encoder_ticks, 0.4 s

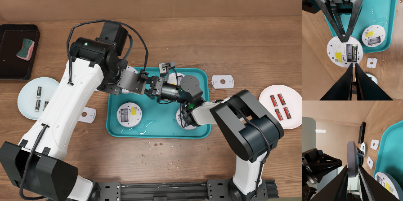R joints 29 119 45 72 -44 82, 355 80 150, 28 96 -2, 11 -5 -99, 23. L joints -19 99 93 -73 -3 87, 342 142 196, 19 -2 -98, -94 27 -19, 7. Camera 63 35 809, 33 0 -94, -3 -100 -1
2379,3405,2565,2867,1543,2981,23,1828,3179,3105,1222,2015,3040,7

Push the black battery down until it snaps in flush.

2379,3405,2565,2867,1543,2981,0,1845,3184,3101,1228,2051,3059,7
